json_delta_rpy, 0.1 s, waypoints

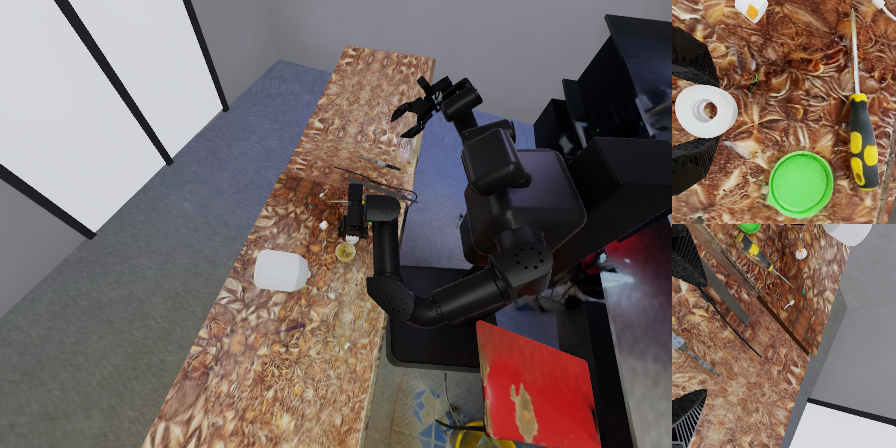R 271 -446 162, 75 30 -59, 37 -93 -1, 95. L 408 -29 13, -1 -26 -97, -100 1 1, 49. Camera 430 531 984, 4 -53 -85, -100 -7 0

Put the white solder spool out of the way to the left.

{"left": {"position": {"x": 1.1, "y": -0.2, "z": 0.7}, "rotation": {"roll": -0.1, "pitch": -0.2, "yaw": -0.1}, "grip": 0.08}}
